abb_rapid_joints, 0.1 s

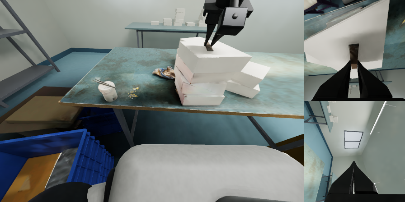R joints -79 72 -38 -97 -19 39 -18, 591 -444 473, 87 -44 23, -17 16 97, 0. L joints -119 16 -69 -73 11 -53 -80, 418 -131 221, 28 -9 -96, 28 96 -1, 17. Torso joints 320. Base. Camera 64 62 304, 69 -1 -73, 0 -100 2
T_ROB_R: MoveAbsJ [-79.1,72.0,-38.2,-97.1,-18.5,39.4,-18.1], vmax, fine, tool0;
T_ROB_R: g_MoveTo 0.0;
T_ROB_L: MoveAbsJ [-119.1,16.0,-69.4,-72.6,11.1,-53.0,-79.8], vmax, fine, tool0;
T_ROB_L: g_MoveTo 16.7;
Set_torso [320.0];
Set_base [0.0,0.0,0.0];

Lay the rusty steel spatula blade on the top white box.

T_ROB_L: MoveAbsJ [-119.7,16.1,-70.6,-72.7,10.9,-52.8,-77.9], vmax, fine, tool0;
T_ROB_L: g_MoveTo 1.2;
